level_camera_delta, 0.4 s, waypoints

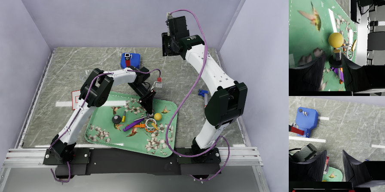R 128 610 636, -10 63 77, 99 -1 13, 39. L 48 843 427, 68 40 -61, -2 -83 -55, 37. Camera 878, 1 85 53, 100 -1 0

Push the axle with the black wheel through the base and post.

R500500500500500500501 L500496500504501500501
